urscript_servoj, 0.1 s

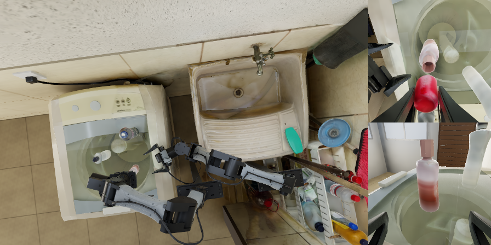R joints 64 166 94 70 -44 -4, 159 405 139, -31 95 -3, 95 31 4, 97. L joints 68 102 80 -67 3 -110, 130 489 276, 5 -2 -100, 3 100 -1, 27. Camera 287 228 1379, 4 -1 -100, -14 -99 0
servoj([1.1226, 2.8999, 1.6451, 1.2144, -0.7695, -0.0655]) # right
rq_move(4) # right
servoj([1.1921, 1.7871, 1.3914, -1.1726, 0.0510, -1.9187]) # left
rq_move(184) # left

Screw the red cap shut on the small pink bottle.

servoj([1.1420, 2.9189, 1.7000, 1.1766, -0.7500, -0.0626]) # right
rq_move(3) # right
rq_move(255) # left
